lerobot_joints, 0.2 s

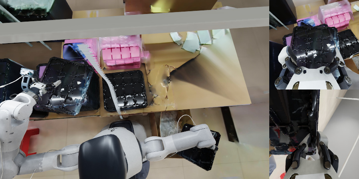R joints 60 -30 -167 -93 40 27 6, -112 -797 -17, -47 -66 -59, -26 -54 80, 18. L joints 86 13 -118 -107 -23 9 -60, 458 345 447, 80 -21 -56, -26 -97 0, 126. Camera 180 -138 1145, 24 -1 -97, -7 -100 0
{"right_j1.pos": 60.3, "right_j2.pos": -30.0, "right_j3.pos": -166.5, "right_j4.pos": -93.5, "right_j5.pos": 39.6, "right_j6.pos": 27.3, "right_j7.pos": 6.4, "right_grip.pos": 14, "left_j1.pos": 85.6, "left_j2.pos": 13.5, "left_j3.pos": -118.1, "left_j4.pos": -107.5, "left_j5.pos": -22.5, "left_j6.pos": 9.5, "left_j7.pos": -60.0, "left_grip.pos": 100}

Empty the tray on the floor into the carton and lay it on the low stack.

{"right_j1.pos": 56.5, "right_j2.pos": -38.0, "right_j3.pos": -156.6, "right_j4.pos": -104.5, "right_j5.pos": 40.0, "right_j6.pos": 44.5, "right_j7.pos": 13.9, "right_grip.pos": 0, "left_j1.pos": 85.6, "left_j2.pos": 13.5, "left_j3.pos": -118.1, "left_j4.pos": -107.5, "left_j5.pos": -22.5, "left_j6.pos": 9.5, "left_j7.pos": -60.0, "left_grip.pos": 100}
